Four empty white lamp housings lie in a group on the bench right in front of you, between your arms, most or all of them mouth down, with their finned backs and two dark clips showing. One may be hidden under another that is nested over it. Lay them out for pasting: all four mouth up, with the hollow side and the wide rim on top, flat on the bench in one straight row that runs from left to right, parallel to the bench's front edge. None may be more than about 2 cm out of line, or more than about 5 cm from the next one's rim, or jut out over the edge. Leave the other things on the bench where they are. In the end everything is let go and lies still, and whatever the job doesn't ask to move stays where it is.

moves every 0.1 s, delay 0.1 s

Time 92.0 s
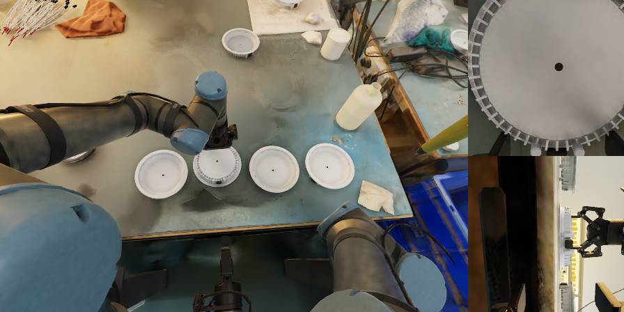C565 R498680267493510599499401510068 L490680343500600500401500488087

L501499490
L501499490
L501499490
L502499488
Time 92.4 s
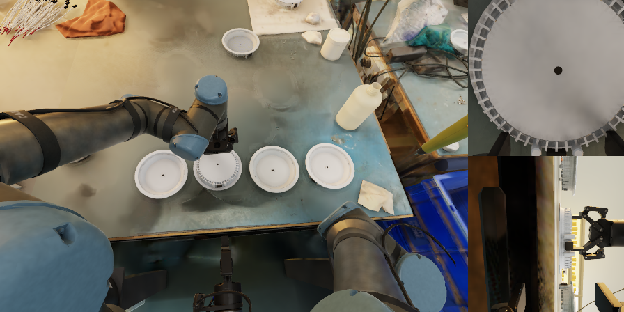C565 R498680267493510599499401510068 L490679339500600500401500488087

L502499490
L501500490
L501500491
L501500491
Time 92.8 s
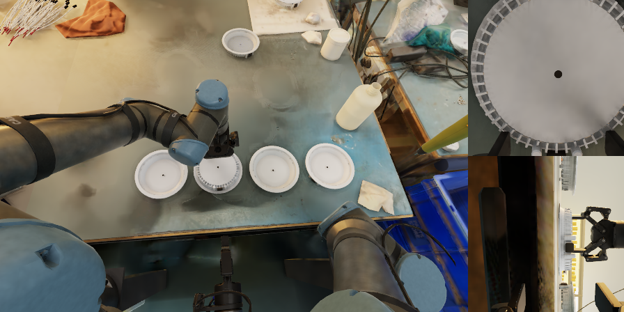C565 R498680267493510599499401510068 L491678336500600500401500488087

L501500491
L500500492
L500500494
L501500494
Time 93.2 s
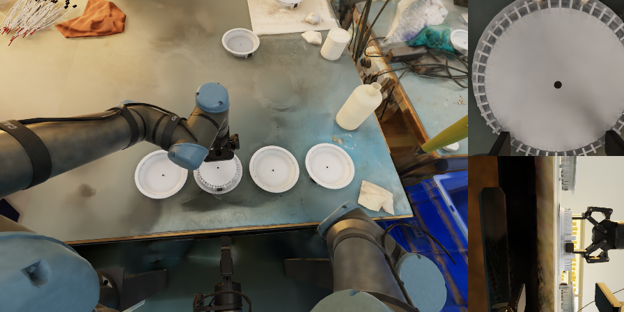C565 R498680267493510599499401510068 L491678334500600500401500488087

L501500495
L501500495
L500500496
L500495498
